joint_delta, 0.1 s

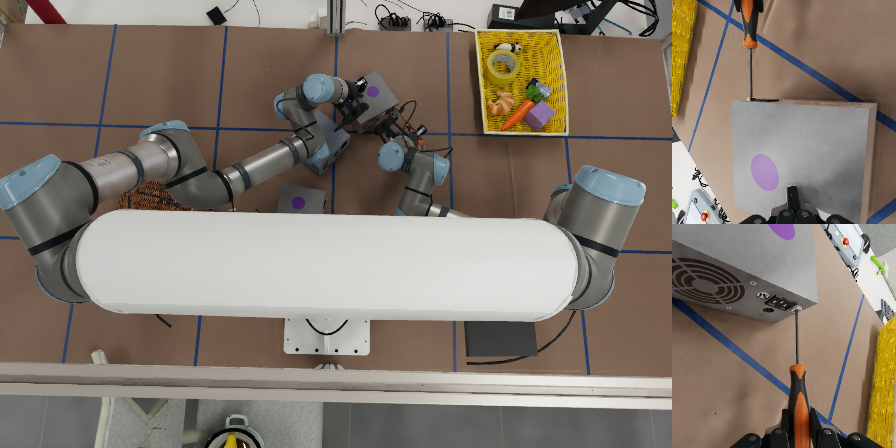R joints 29 -61 94 -91 69 31, 557 -275 68, 55 -37 -75, 42 -66 62, 24. L joints -38 -159 -36 -150 -102 72, 689 -92 100, 39 -42 -82, -43 70 -57, 0. Camera -147 -9 1627, 25 -1 -97, 1 -100 1

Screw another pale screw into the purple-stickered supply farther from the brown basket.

R572458516641703474476 L502502502504498500500
